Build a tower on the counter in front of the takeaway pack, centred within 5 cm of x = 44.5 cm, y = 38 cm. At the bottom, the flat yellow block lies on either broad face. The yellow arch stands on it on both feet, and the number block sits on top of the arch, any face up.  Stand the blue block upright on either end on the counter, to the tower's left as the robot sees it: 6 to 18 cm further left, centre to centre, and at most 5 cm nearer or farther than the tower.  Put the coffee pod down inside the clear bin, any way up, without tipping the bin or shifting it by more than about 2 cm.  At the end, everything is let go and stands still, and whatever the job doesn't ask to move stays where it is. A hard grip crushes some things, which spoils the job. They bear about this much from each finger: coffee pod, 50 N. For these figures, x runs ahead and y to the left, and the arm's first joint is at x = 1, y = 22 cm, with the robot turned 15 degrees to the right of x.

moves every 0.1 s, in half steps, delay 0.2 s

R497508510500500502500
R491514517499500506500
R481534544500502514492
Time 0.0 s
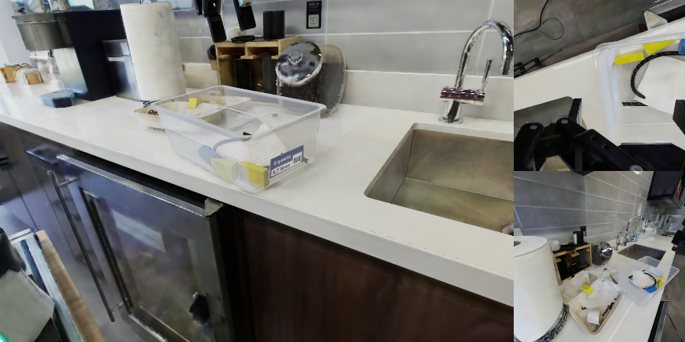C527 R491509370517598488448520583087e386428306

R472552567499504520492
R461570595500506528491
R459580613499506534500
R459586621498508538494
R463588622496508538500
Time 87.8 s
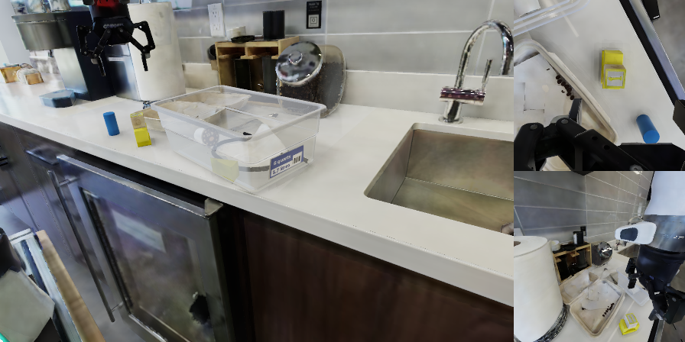C527 R422527432500600500407500462087e376431326

done
